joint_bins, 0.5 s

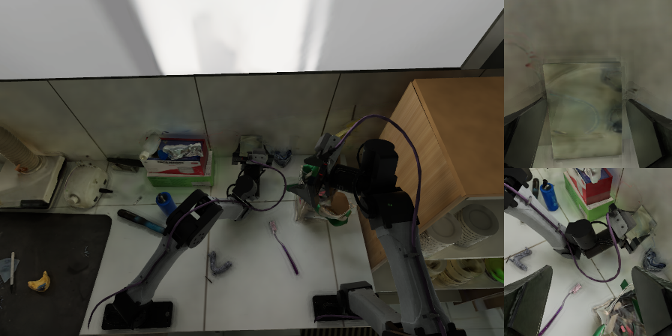R joints 5 63 71 -35 -51 -22, 276 -161 337, 49 83 -28, 86 -50 2, 87. L joints -44 151 92 77 -39 18, 531 -44 99, 97 -6 24, -3 -99 -11, 87. Camera -91 -28 991, 51 -1 -86, -4 -100 0

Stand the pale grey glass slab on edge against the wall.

128 128 128 128 128 128 255 122 101 106 141 122 132 255
